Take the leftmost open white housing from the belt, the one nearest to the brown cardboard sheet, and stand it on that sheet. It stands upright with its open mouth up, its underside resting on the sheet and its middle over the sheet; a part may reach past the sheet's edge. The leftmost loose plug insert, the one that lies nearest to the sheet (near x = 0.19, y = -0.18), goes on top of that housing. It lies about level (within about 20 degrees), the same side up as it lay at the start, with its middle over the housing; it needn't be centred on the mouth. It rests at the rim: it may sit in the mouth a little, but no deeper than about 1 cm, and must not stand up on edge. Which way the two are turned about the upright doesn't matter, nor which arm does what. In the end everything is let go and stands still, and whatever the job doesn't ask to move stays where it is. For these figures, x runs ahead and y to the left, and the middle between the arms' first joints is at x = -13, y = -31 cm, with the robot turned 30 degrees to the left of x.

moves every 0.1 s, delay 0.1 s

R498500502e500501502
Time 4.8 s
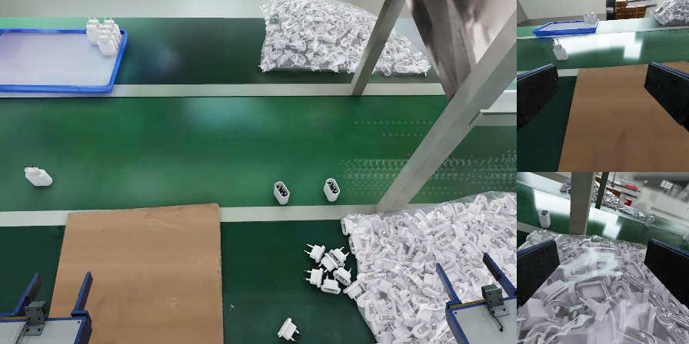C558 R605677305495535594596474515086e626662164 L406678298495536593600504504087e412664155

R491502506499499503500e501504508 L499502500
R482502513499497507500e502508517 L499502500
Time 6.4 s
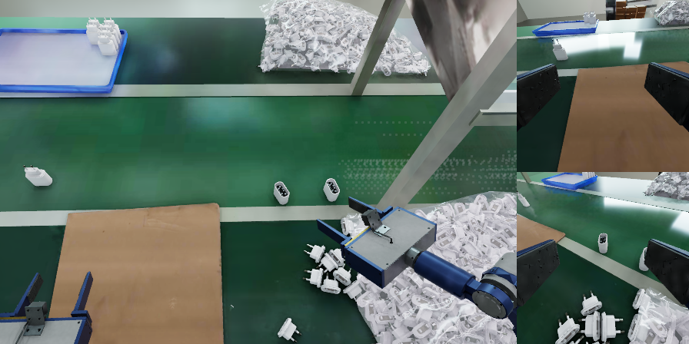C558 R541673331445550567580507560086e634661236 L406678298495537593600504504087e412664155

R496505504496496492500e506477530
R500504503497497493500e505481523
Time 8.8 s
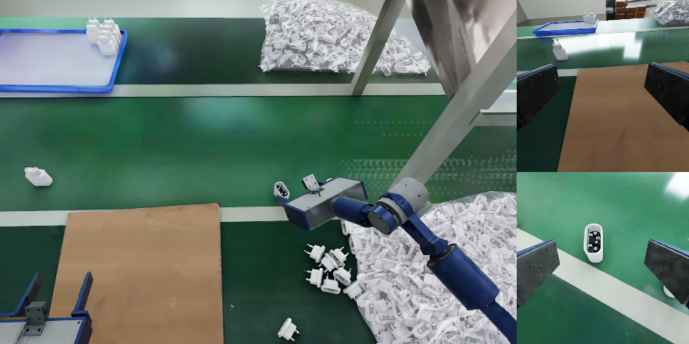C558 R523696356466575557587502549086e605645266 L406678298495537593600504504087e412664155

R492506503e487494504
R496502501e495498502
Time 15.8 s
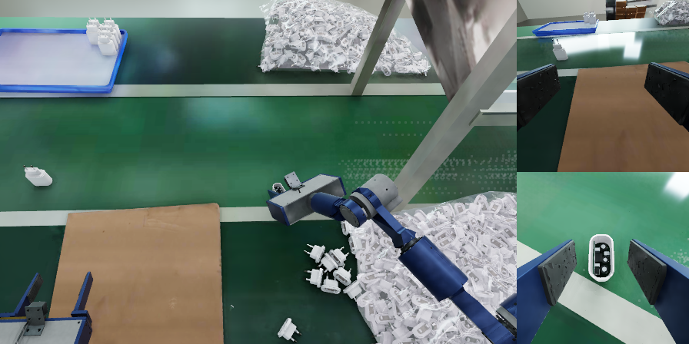C558 R516702361468576557587500549050e594641268 L406678298495537593600504504087e412664155

R500510502
R499508502
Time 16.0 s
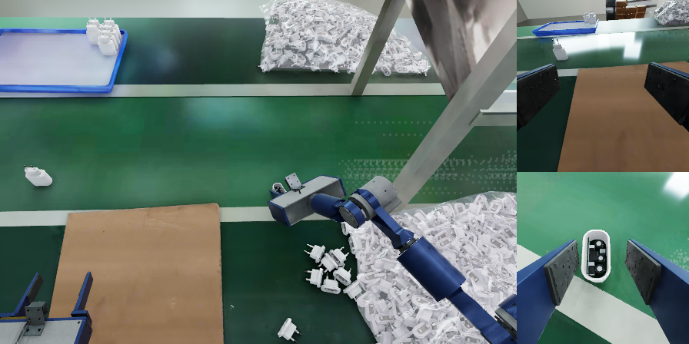C558 R517705362468576557587500549046e594641268 L406678298495537593600504504087e412664155

R499504501500500500495
R500501500500500500495
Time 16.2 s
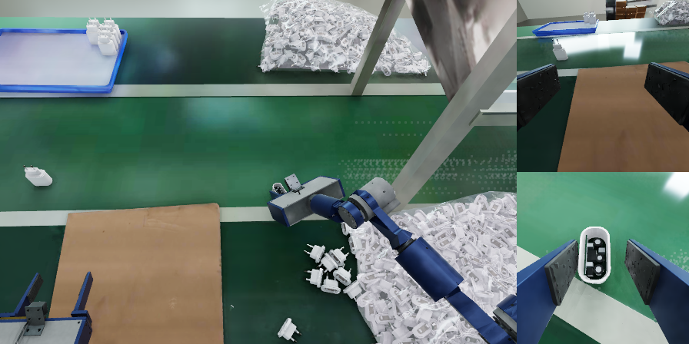C558 R517706362468576557587500549044e593641268 L406678298495537593600504504087e412664155

R500500500500500500492
R500500500500500500492
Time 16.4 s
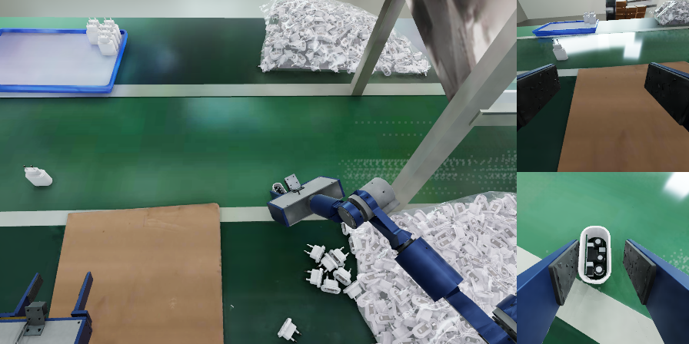C558 R517706362468576557587500549040e593642268 L406678298495537593600504504087e412664155

R500500500500500500492
R500500500499500500492
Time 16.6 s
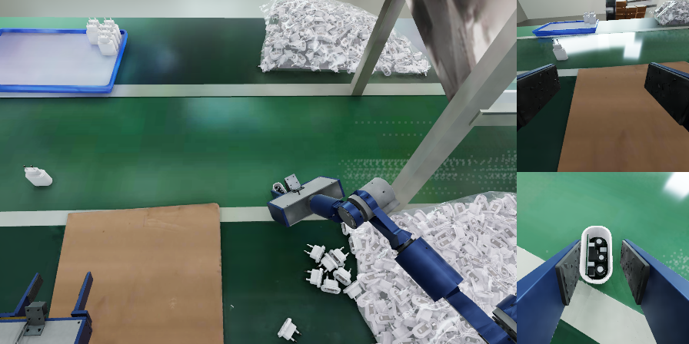C558 R517706362468576557587500549034e593642268 L406678298495537593600504504087e412664155

R500500500500500500492
R500499500500500500492
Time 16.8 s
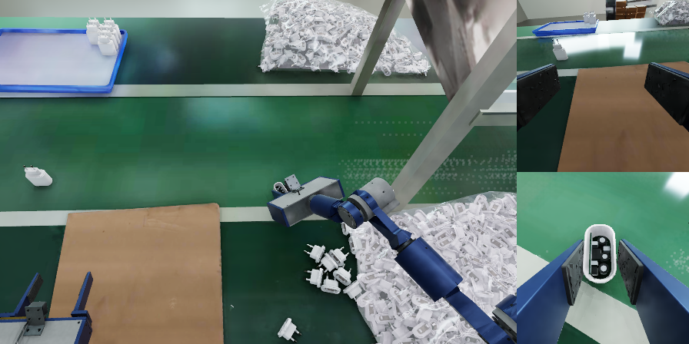C558 R516706362468576556587500549029e593641268 L406678298495537593600504504087e412664155

R500500499499500500492
R499500500500500500492
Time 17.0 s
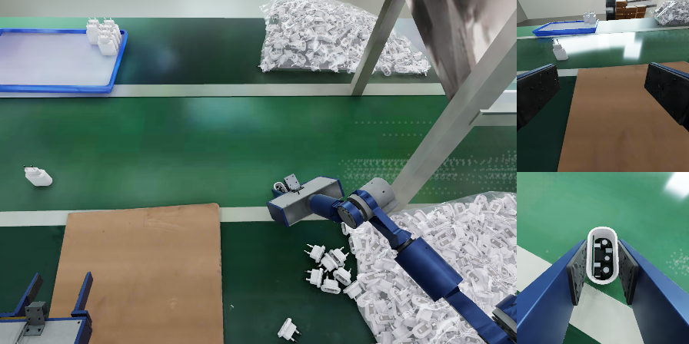C558 R516706362468576557587500549026e593641268 L406678298495537593600504504087e412664155

R500501500500500500495
R500500500500500500495
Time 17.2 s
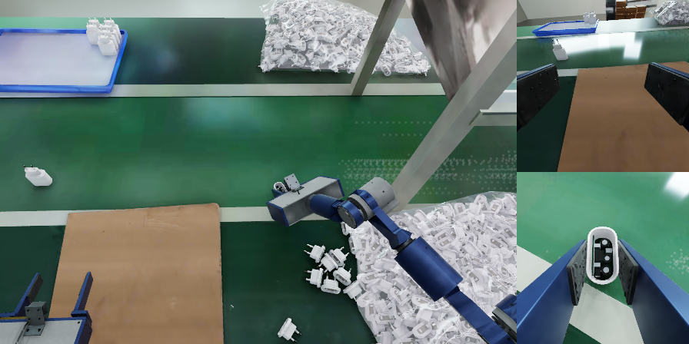C558 R516706362468576556587500549026e593641268 L406678298495537593600504504087e412664155

R500494500500500500506
R500488499
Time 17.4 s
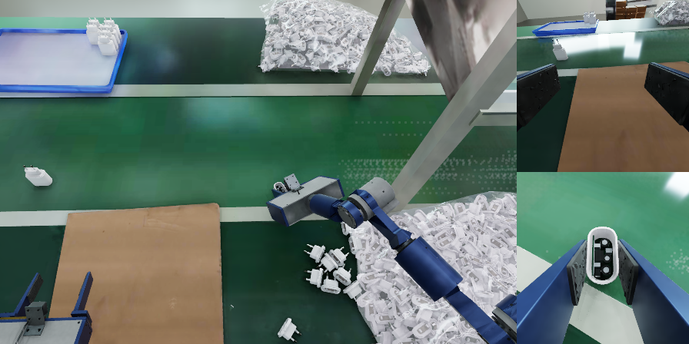C558 R516706362468576556587500549026e593641268 L406678298495537593600504504087e412664155

R499487499
R498488499
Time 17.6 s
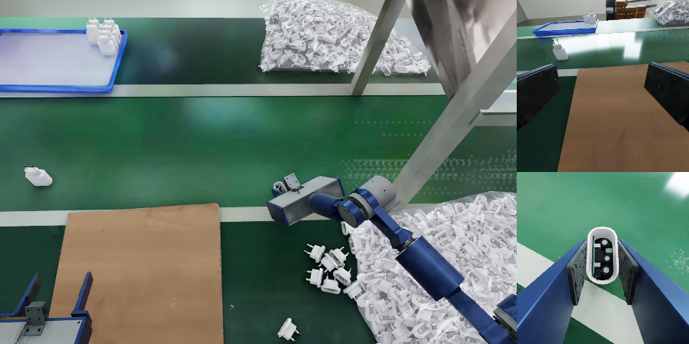C558 R516704361468576556587500549026e593641268 L406678298495537593600504504087e412664155

R498487498
R497487497
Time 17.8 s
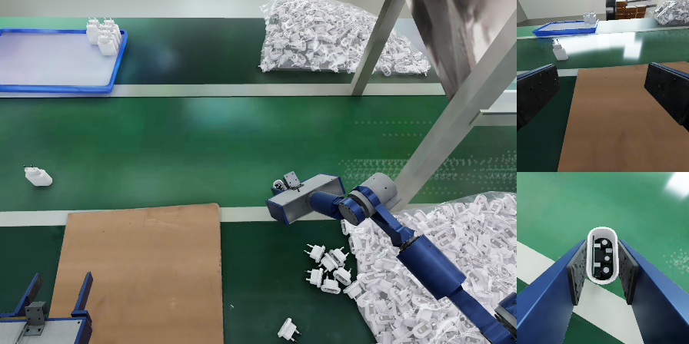C558 R515701361468576556587501549026e593641269 L406678298495537593600504504087e412664155

R497487497
R496487497
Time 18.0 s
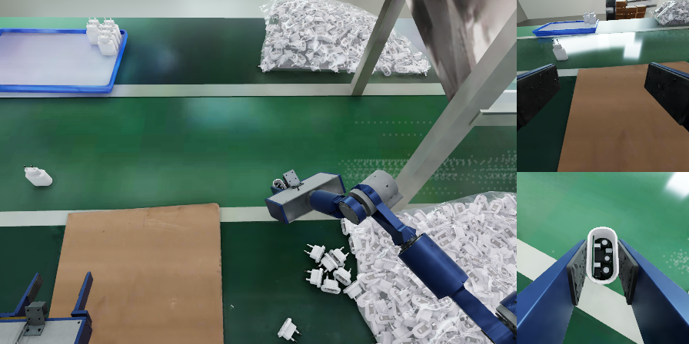C558 R515698360468576556587501549026e594640269 L406678298495537593600504504087e412664155

R498493498
R499498500
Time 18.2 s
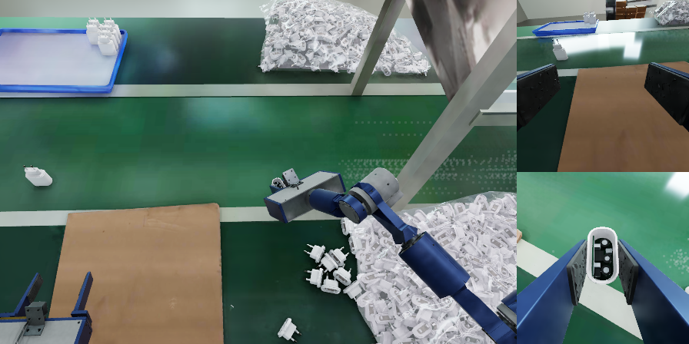C558 R514696359468576556587501549026e594640269 L406678298495537593600504504087e412664155

hold
hold
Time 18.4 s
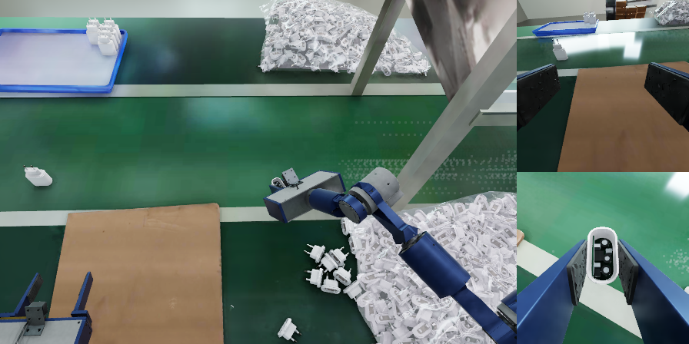C558 R514696359468576556587501549026e594640269 L406678298495537593600504504087e412664155

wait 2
R482503483500496499500e496504497
R441509440500484498500e488512489
R403510389499470499500e480520481
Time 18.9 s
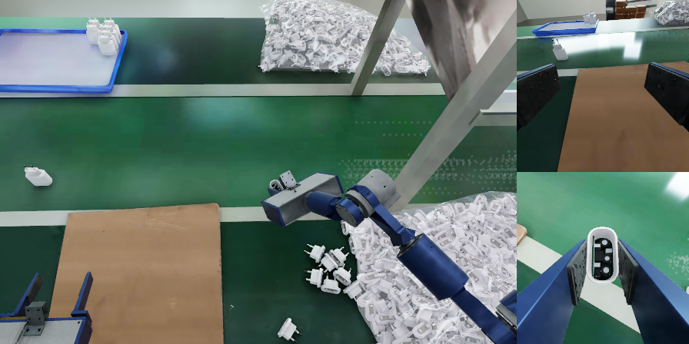C558 R508696353466576555584499554026e593641268 L406678298495537593600504504087e412664155

R394506355499464500500e476524475
R442501414499480501500e486513485
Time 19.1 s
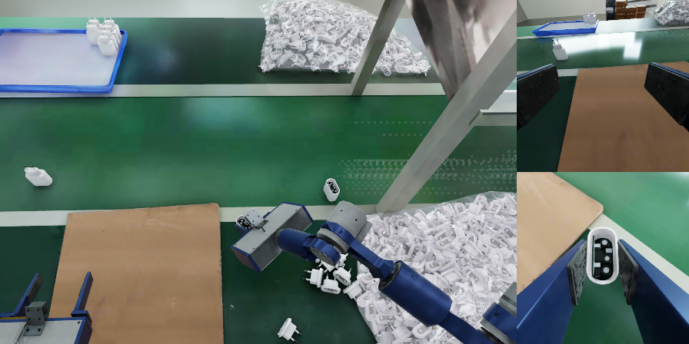C558 R487698326454577544568499573026e589645264 L406678298495537593600504504087e412664155

R457497422500483502500e488510487
R463495424501483501500e489509488
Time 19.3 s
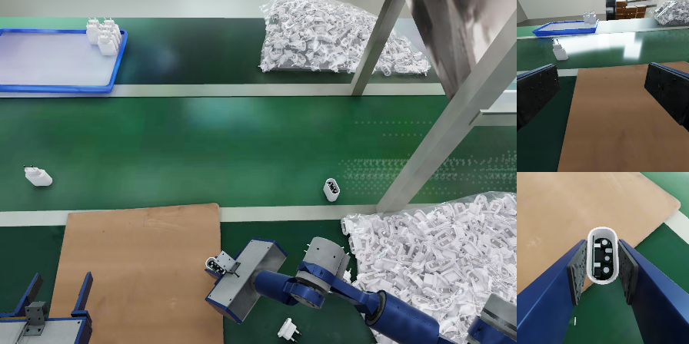C558 R476698306447577536556499583026e585648260 L406678298495537593600504504087e412664155

R478496455499491501500e492505493
R497499495
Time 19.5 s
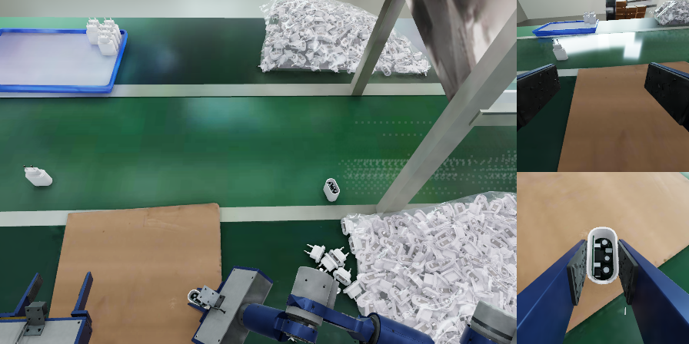C558 R468697291443576530547501588026e583650258 L406678298495537593600504504087e412664155

hold
hold
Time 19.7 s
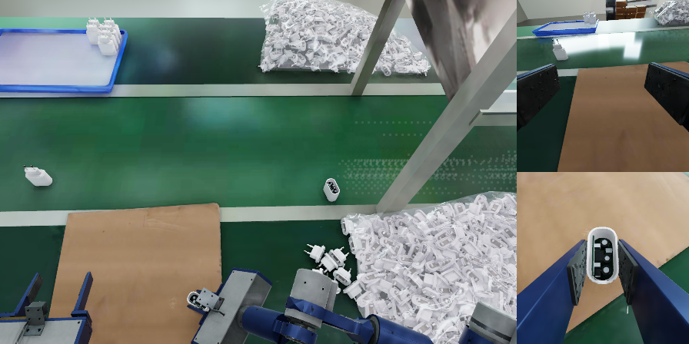C558 R469698290443577530547500588026e583650258 L406678298495537593600504504087e412664155

hold
R500505500
R500508500
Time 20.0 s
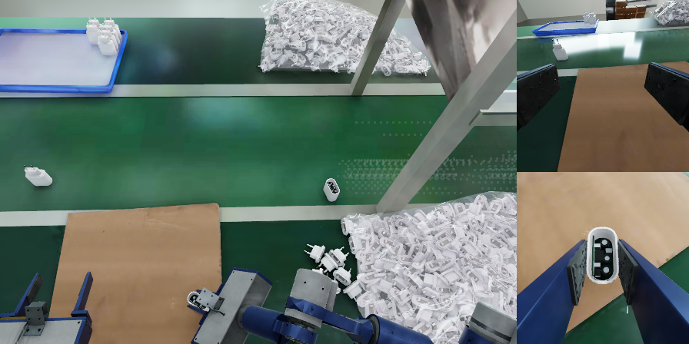C558 R469698291443577530547500588026e583650258 L406678298495537593600504504087e412664155

R500507500
R500506500
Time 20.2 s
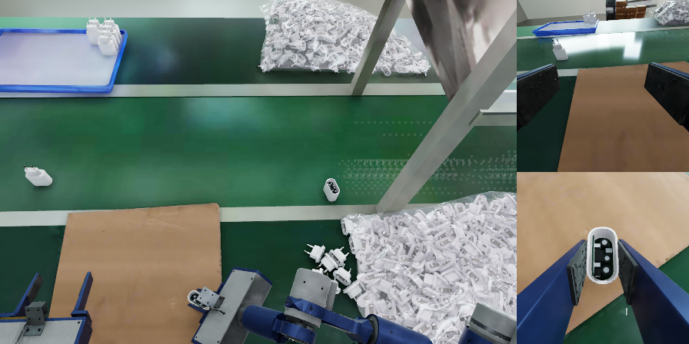C558 R469699291443576530547500588026e583650258 L406678298495537593600504504087e412664155

R500505500
R500505500
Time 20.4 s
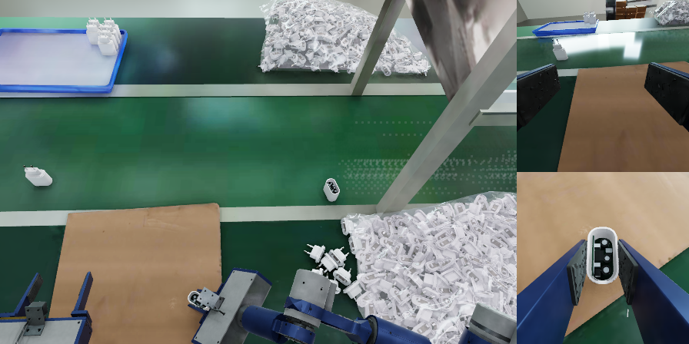C558 R468700291443576530547500588026e583651257 L406678298495537593600504504087e412664155

R500505500
R500505500
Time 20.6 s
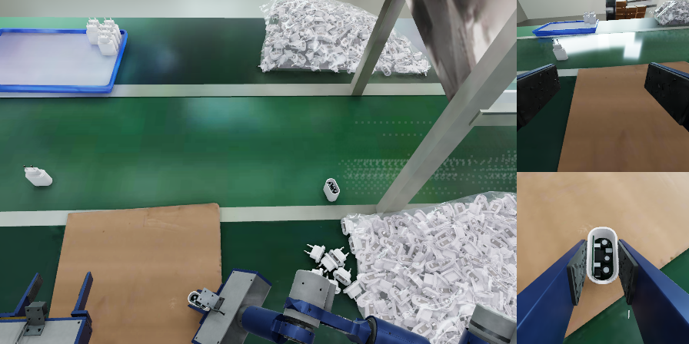C558 R468701291443576530547500588026e583651257 L406678298495537593600504504087e412664155

R500504500
hold
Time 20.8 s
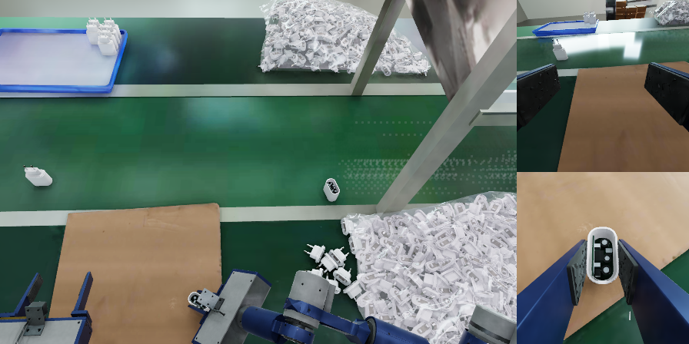C558 R468702291443576530547500588026e583651257 L406678298495537593600504504087e412664155

hold
hold
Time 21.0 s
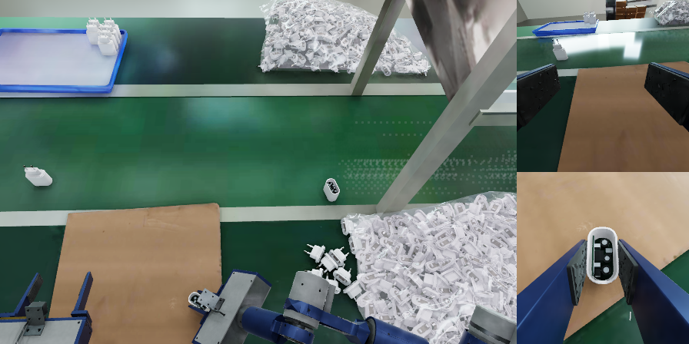C558 R468702291443576530547500588026e583651257 L406678298495537593600504504087e412664155

hold
R500500500500499500514
R501500499500499500512
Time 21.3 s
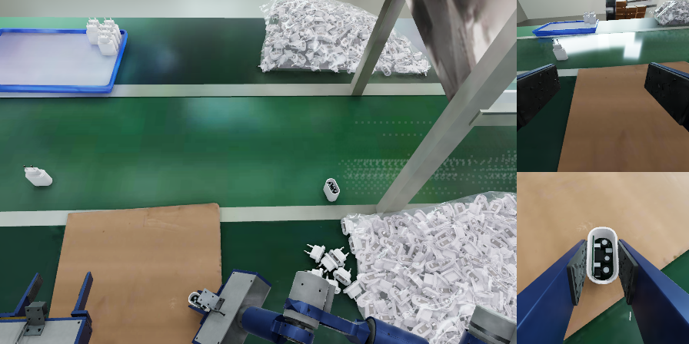C558 R468702291443576530547500588030e583651257 L406678298495537593600504504087e412664155

R502494499500499500525
R503489498500499500521
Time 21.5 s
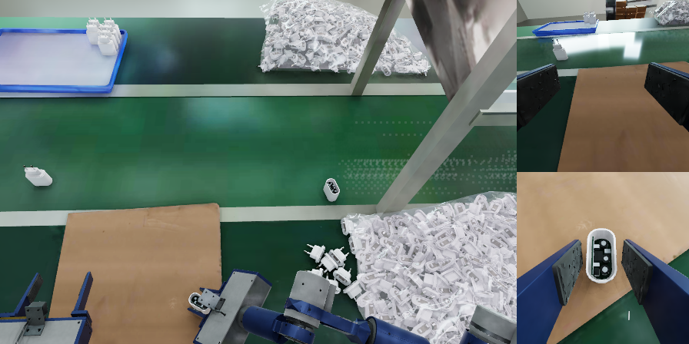C558 R469702291443576530546500589046e584651257 L406678298495537593600504504087e412664155

R504487497500500501507
R505487498
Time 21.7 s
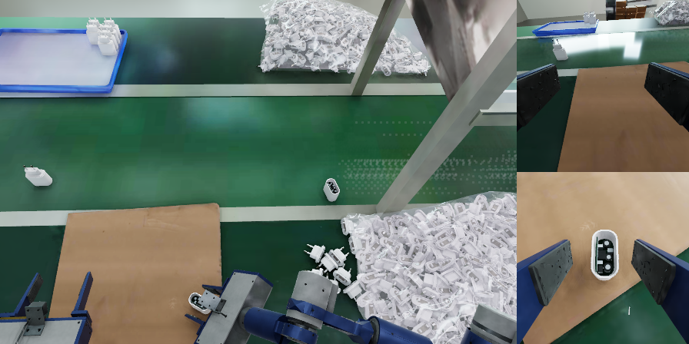C558 R469700290442576529546500589059e584651257 L406678298495537593600504504087e412664155

R506489497
R506489496
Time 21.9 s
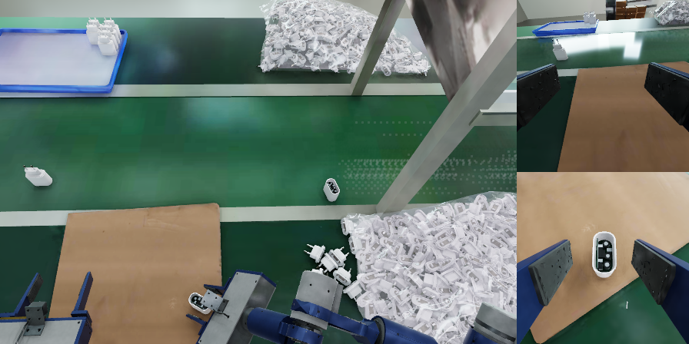C558 R470697290442576530546500589059e586651258 L406678298495537593600504504087e412664155

R507489496
R508489496
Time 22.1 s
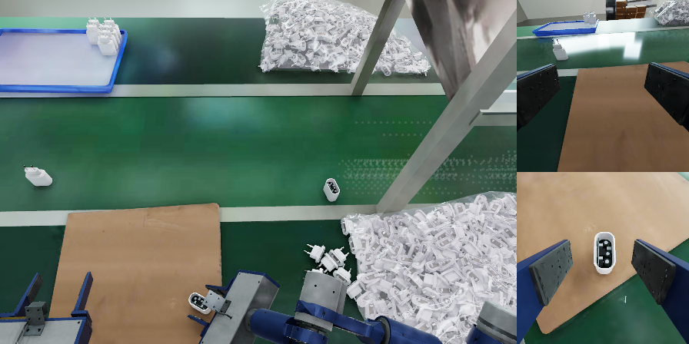C558 R472695289442576530546500589059e587651258 L406678298495537593600504504087e412664155

R504494498
hold
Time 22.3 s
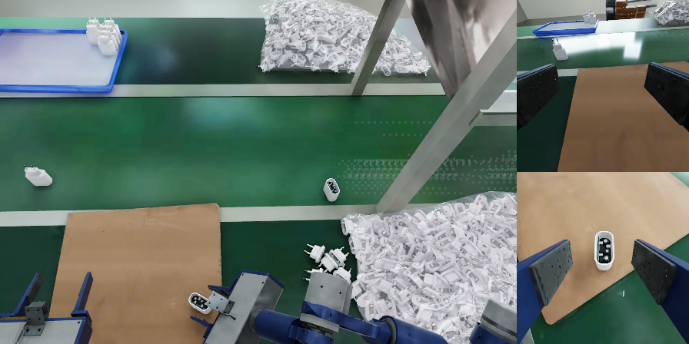C558 R473693288442576530546500589059e588650259 L406678298495537593600504504087e412664155

hold
hold
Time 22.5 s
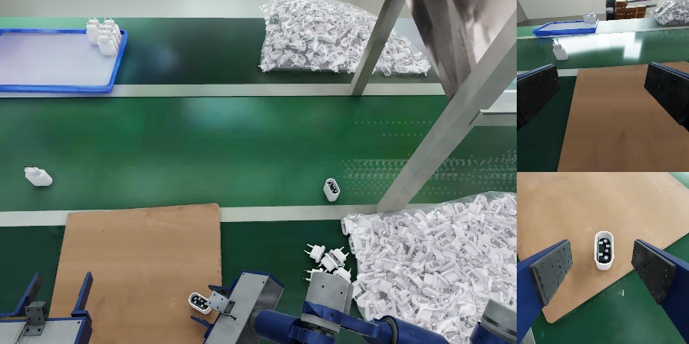C558 R473693288442576530546500589059e588650259 L406678298495537593600504504087e412664155

R509502498500500499500e507499503
R531506495499503497500e525496508
R556511490498505496500e546491512
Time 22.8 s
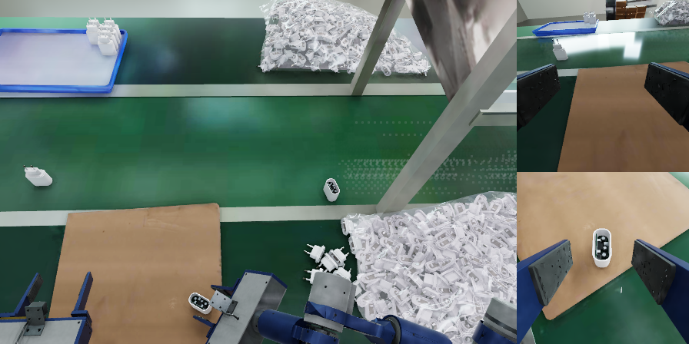C558 R477693288443577530547501588059e591650260 L406678298495537593600504504087e412664155

R576514483497506494500e561486513
R582515477496507493500e561481510
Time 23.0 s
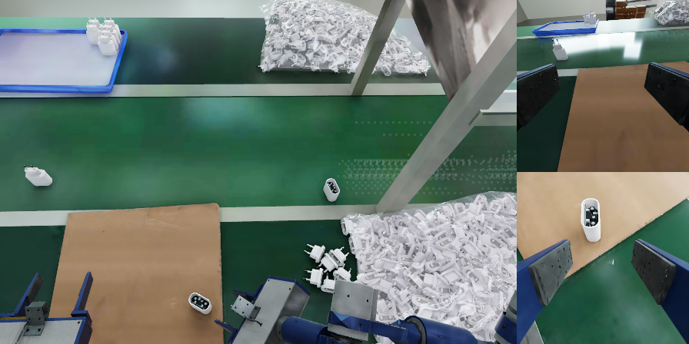C558 R490696285447579531551501586059e602648263 L406678298495537593600504504087e412664155

R574513476496506493500e553480506
R550508483497504495500e534486502
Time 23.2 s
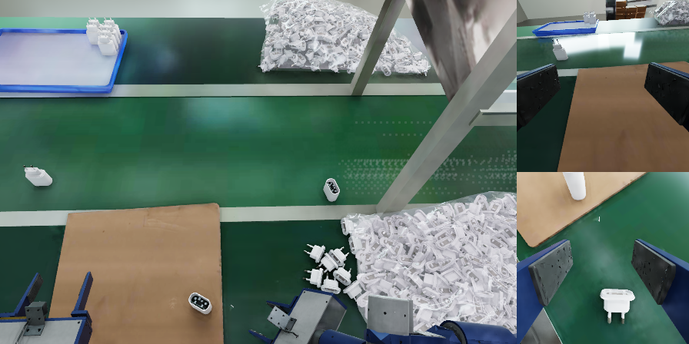C558 R507699280453583531556501583059e614644265 L406678298495537593600504504087e412664155

R520503493499502498500e513494500
R504500499
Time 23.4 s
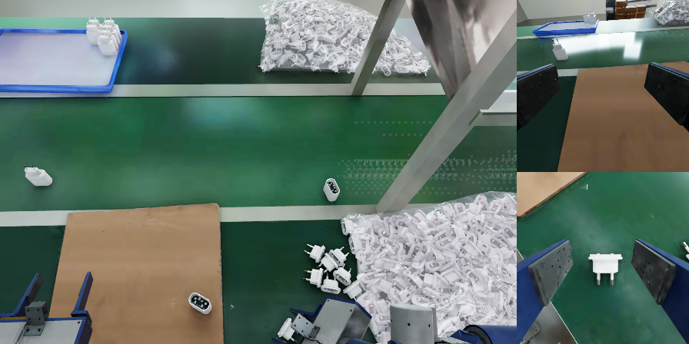C558 R516700278456585531558500582059e620641266 L406678298495537593600504504087e412664155

hold
hold
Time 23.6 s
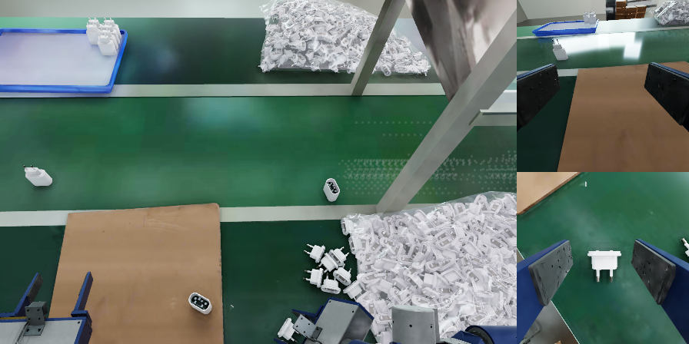C558 R516700278457585531558500581059e620641266 L406678298495537593600504504087e412664155

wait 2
R498503503
R496506506
R496508505
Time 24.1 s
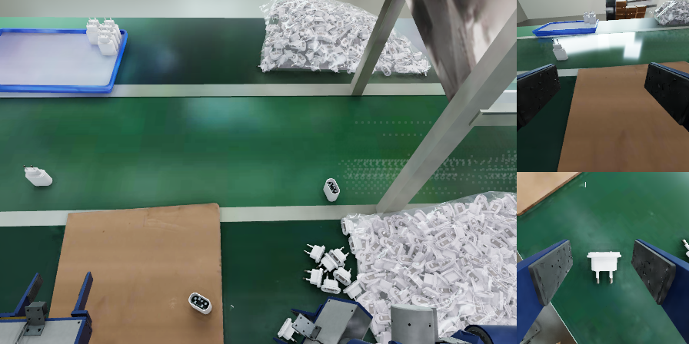C558 R516701278457585531558500581059e620641266 L406678298495537593600504504087e412664155

R497509503
R499509502
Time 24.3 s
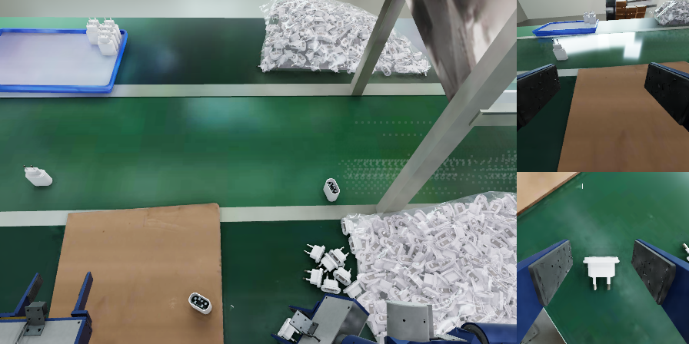C558 R515702280457584531558500581059e620642266 L406678298495537593600504504087e412664155

R499510501499499500500
R500510500
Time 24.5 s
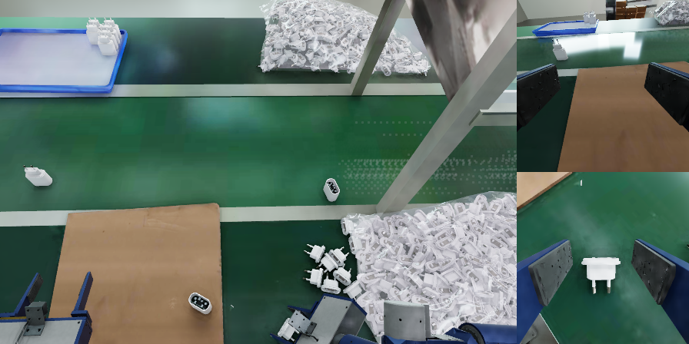C558 R515704280456584531558500581059e619642265 L406678298495537593600504504087e412664155

R500509500
R500507500
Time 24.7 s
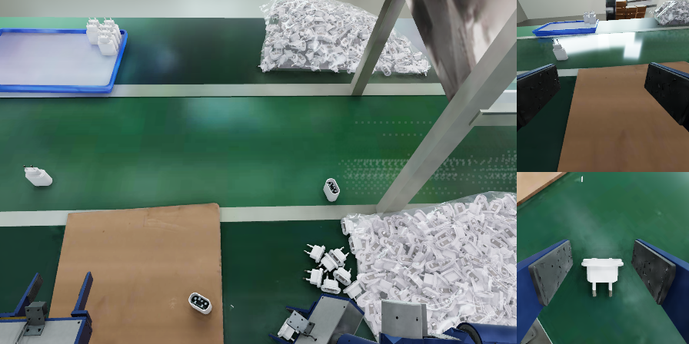C558 R514706280456585530557501582059e620643265 L406678298495537593600504504087e412664155

R500505500
R500503500500500500495
